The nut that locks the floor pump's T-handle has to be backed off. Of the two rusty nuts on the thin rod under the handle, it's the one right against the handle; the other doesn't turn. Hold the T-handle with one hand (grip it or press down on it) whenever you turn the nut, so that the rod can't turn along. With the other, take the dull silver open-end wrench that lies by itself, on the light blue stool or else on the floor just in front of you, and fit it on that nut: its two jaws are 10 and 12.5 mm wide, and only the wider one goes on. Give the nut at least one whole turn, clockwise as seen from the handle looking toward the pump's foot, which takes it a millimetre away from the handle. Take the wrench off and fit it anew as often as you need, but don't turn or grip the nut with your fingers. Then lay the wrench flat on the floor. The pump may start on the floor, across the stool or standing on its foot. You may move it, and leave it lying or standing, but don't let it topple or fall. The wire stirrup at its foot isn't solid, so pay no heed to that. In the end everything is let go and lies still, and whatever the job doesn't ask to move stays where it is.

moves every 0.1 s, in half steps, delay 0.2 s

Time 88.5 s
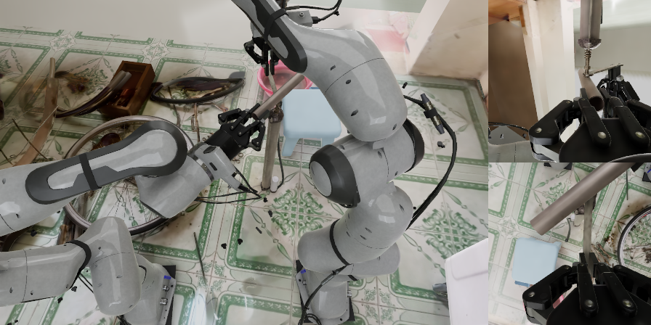C558 R518649411503598482400501491012e558622322 L511644374566498575425497566026e368633280

R576500471501598506490
R571502460503598504490
R566504452503598504490
R560506441503600504490
R552508434503600506490
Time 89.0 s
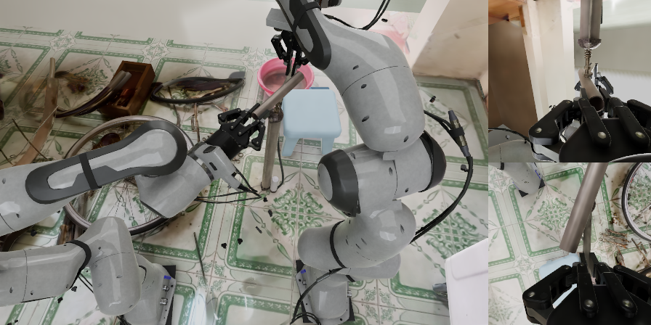C558 R533649408491598482412501548012e560620312 L511644374566498575425497566026e368633280

R543508427503602506490
R534510421503602506490
R522512416503602506490
R513512413503602508490
R499514411505602509490e451536353
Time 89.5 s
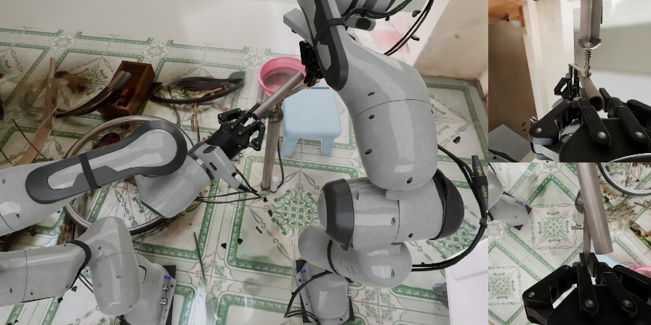C558 R544648396482598491459501591012e556621291 L511644374566498575425497566026e368633280

R488516412505602511490e445546356
R476516415505602511490
R466518415505602511490
R455518422505602513490
R446518427505602511490
